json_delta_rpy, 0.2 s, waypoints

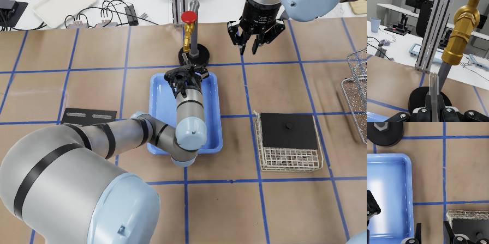R 610 -184 302, 0 0 -100, 1 -100 0, 30. L 672 -20 166, 95 1 -31, 11 -95 29, 10. Camera 176 -17 806, 41 2 -91, -2 -100 -3

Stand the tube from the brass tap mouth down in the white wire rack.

{"right": {"position": {"x": -2.6, "y": 49.5, "z": -2.6}}, "left": {"position": {"x": -11.5, "y": -0.2, "z": 0.6}, "rotation": {"roll": -0.1, "pitch": -0.1, "yaw": 0.0}, "grip": 0.00}}
